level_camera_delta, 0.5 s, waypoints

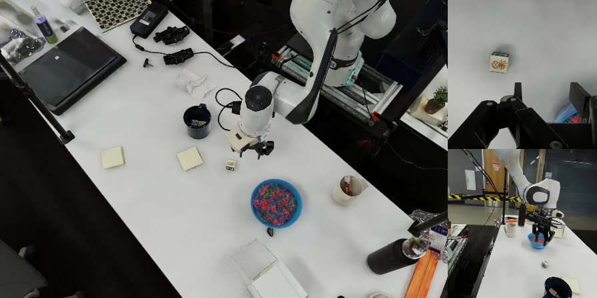R 88 1054 524, 0 100 3, 99 1 -12, 57. Camera 1188, 0 89 46, 100 0 0

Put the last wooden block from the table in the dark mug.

R444536512497514499499
